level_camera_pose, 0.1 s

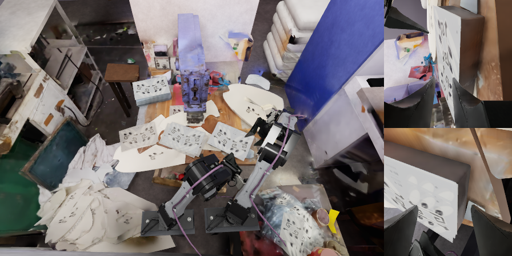R 298 958 476, -47 85 24, 74 52 -43, 69. L 181 940 372, 65 30 69, -16 95 -26, 22. Camera 1014, -1 87 50, 100 2 0
R574740369453585524574552457069 L545735343565530569484595474022

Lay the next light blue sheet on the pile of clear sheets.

R574740369453585524574552457068 L545741343565532569483595473021
